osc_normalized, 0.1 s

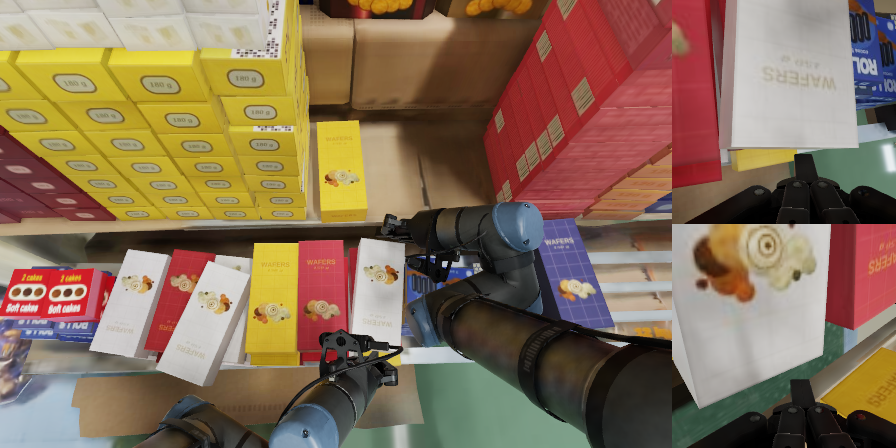R 566 -114 15, 28 58 -76, 12 77 63, 1. L 310 -81 -1, 36 -40 -84, -14 -92 37, 0. Camera 274 2 751, 39 -2 -92, -3 -100 1

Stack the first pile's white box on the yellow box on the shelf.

[0.001, 0.000, -0.016, 0.000, 0.000, 0.000, 1.00, -0.001, -0.001, -0.021, 0.000, 0.000, 0.000, 1.00]
